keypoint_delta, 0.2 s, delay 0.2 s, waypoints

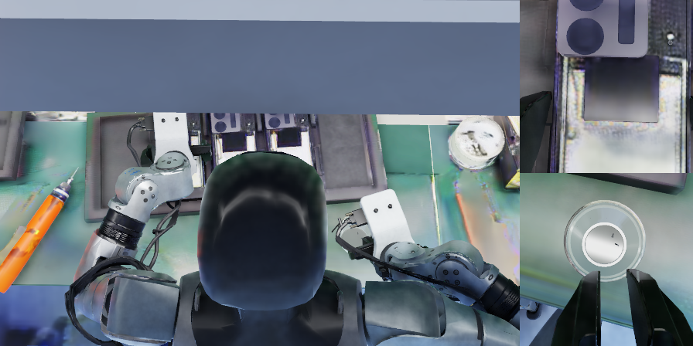R 169 943 235, -14 88 46, 96 1 28, 14. L -136 1001 411, -6 78 62, 100 0 8, 77. Camera 1044, 0 94 34, 100 0 0

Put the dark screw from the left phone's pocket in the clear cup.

R500500500496501499505501501 L499508496490500499511501501
